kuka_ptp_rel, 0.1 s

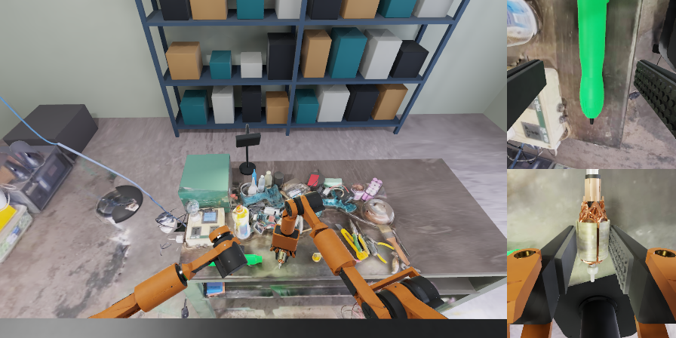R joints 133 -102 -107 -40 3 84 37, 449 -107 37, 0 0 -100, -30 -95 0, 27. L joints -98 -101 150 -86 13 92 29, 423 85 104, 26 1 -96, -96 -2 -26, 71. Torso joints 60. Base. Camera 56 0 935, 69 0 -72, 0 -100 0

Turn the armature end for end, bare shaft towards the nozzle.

R: PTP_REL {A1 -0.18, A2 -0.21, A3 0.47, A4 -0.06, A5 -0.67, A6 -0.01, A7 10.23}
R: GRIP(0.0)
L: GRIP(72.6)
